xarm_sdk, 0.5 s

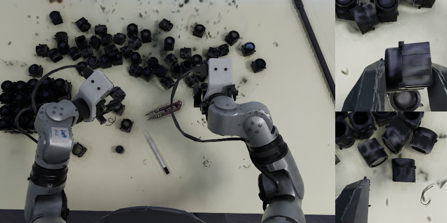R 337 -99 88, 60 3 -80, 2 -100 -2, 58. L 318 124 84, 51 -56 -65, -73 -68 1, 27. Camera 117 -1 731, 24 0 -97, 2 -100 0
right.set_servo_cartesian([337.4, -98.9, 87.6, -178.6, -36.8, 0.0])
right.set_gripper_position(618)
left.set_servo_cartesian([317.6, 124.2, 83.7, 179.5, -49.2, -46.7])
left.set_gripper_position(285)

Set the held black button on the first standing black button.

right.set_servo_cartesian([347.3, -97.4, 60.2, -179.4, -36.8, 3.3])
right.set_gripper_position(504)
left.set_servo_cartesian([305.7, 132.3, 78.4, 179.6, -49.4, -46.9])
left.set_gripper_position(212)
